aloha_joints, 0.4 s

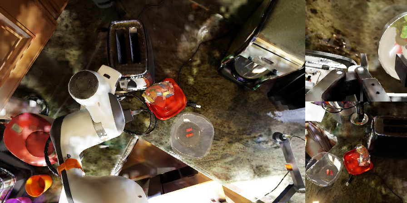R joints 15 1 -8 -127 0 131 4, 538 65 134, 1 1 -100, -5 100 1, 39. Camera 384 -60 996, 13 -4 -99, -25 -97 0
[0.265, 0.024, -0.146, -2.212, -0.003, 2.290, 0.066, 0.44]

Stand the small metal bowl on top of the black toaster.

[0.269, 0.069, -0.137, -2.178, 0.007, 2.289, 0.091, 0.43]
